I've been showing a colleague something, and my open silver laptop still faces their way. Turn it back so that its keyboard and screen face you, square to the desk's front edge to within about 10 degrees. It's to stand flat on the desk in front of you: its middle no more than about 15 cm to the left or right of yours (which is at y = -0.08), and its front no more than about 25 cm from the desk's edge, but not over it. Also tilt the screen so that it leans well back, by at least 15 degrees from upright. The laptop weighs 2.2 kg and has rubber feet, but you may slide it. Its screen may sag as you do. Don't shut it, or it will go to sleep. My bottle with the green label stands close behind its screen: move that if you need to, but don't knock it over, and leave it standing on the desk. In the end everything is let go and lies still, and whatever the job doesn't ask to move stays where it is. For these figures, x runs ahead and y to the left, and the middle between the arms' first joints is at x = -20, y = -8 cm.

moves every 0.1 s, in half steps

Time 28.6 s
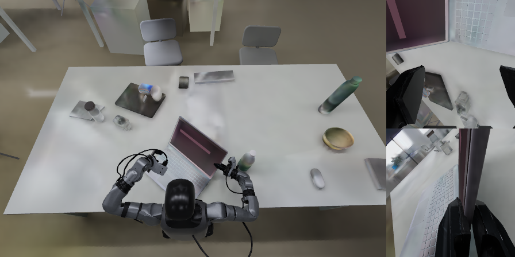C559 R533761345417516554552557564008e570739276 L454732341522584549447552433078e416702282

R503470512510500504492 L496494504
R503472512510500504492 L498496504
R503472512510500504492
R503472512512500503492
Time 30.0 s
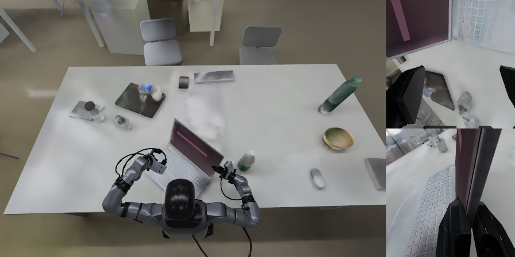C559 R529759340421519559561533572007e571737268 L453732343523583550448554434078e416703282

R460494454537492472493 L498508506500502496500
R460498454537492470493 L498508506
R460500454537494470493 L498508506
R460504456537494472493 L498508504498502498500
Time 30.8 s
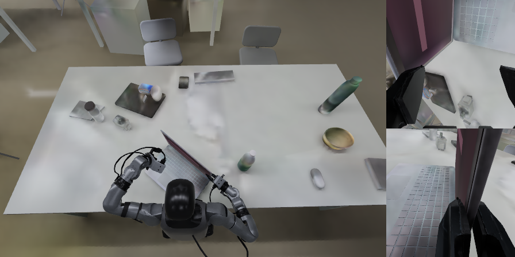C559 R519758328427515566563478575007e566740254 L453733345526583550448556435078e416703282

R462516458533494472493
R470514467523494481493 L502504498
R473514471519494485493
R475512473517494485493
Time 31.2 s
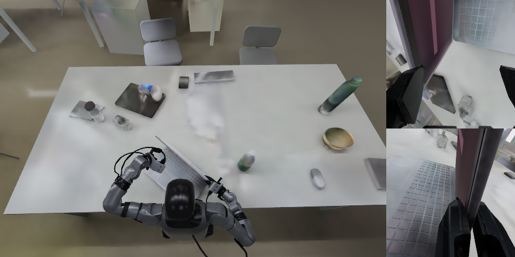C559 R516759324428514568559460571008e562741250 L453734345526583550448555435078e416703282

R475514473517496487492
R477512475515496487492
R479510479512496491492
R481510481512496491492
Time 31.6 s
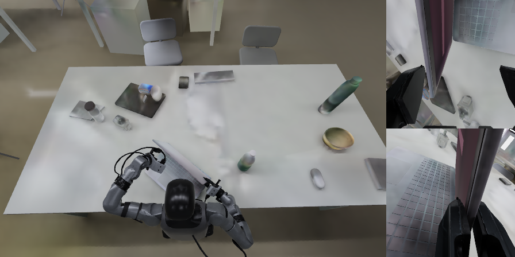C559 R514761322429513569556451567008e560743248 L453734345526583550448555435078e416703282

R479510481512496491492
R479512479512496491492
R481508483508496494492
R485506487
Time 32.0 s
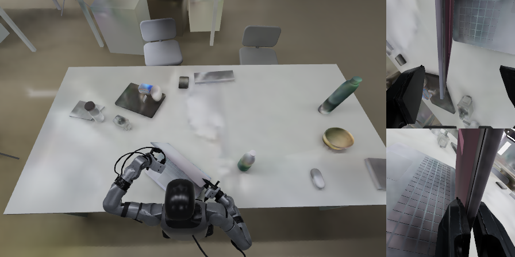C559 R513762321429512569553445564008e559744246 L453734345526583550448555435078e416703282

R487504489
R487504489
R487502489
R487502489
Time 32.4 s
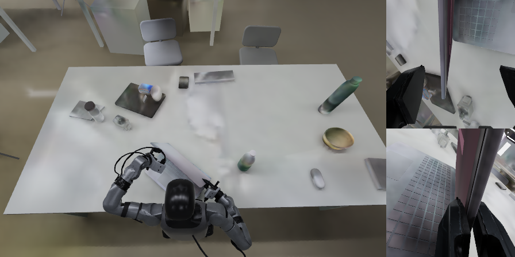C559 R513762321429512569553444564008e559744246 L453734345526583550448555435078e416703282

R488502491
R490502490
R487504489502496500492 L511516512500500500460
R485506487504496498492 L519530519500500500460
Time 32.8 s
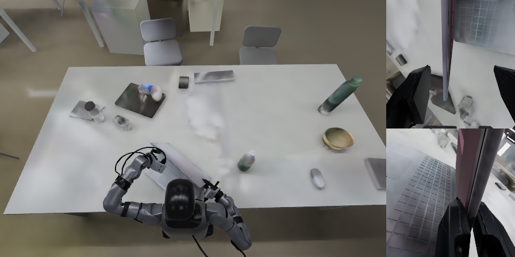C559 R513762320429511569552443563008e558744246 L454735346526583550448555435056e416702283

R483508485506498496492 L521534521498498500460
R485506487 L513530517498498500467
R487506489 L509526516498498500480
R487504489500496500492 L505522514500498498492
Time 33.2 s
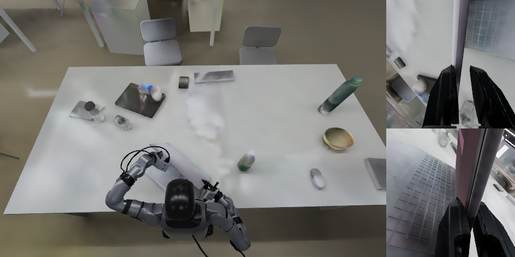C559 R512763320429511570551440561008e557744246 L457740349525583549447554435015e419700287

R487504489 L503520512
R488504491500498500492 L500516510
R490504490 L500514510e499510512
R490502490 L500512510e499512512
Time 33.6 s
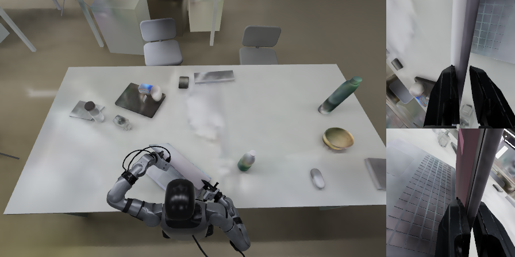C559 R512763319429511570550439561008e557744245 L458744350526584548448554434014e419700288

R490502490 L501508512
R490502490 L500502508
R490502490 L498500506
R490502490 L498496504
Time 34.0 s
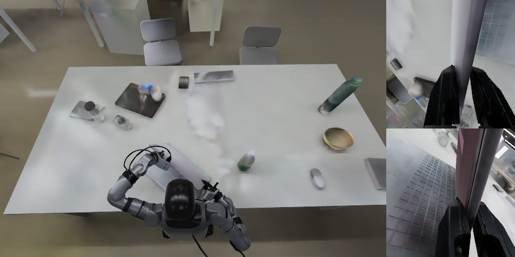C559 R512763319429511570550439561008e557744245 L458745351526584548448554434014e420701290

R490502492 L498496504
R490502492 L498496502
R490502490 L498496502
R490502490
R490502492
R490502492
